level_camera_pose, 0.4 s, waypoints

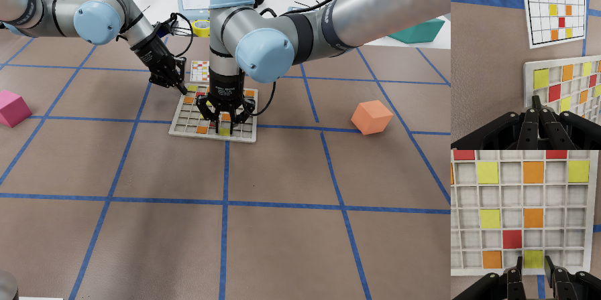R 14 477 500, 0 100 0, 99 0 -10, 32. L -105 479 659, 54 84 -5, 83 -55 -9, 0. Camera 500, 3 75 67, 100 -3 0
R504619375500600500599500490032 L474620415554584495583445491000

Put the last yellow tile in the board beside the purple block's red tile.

R503605376500600500599500490073 L474621414554584494583446491000
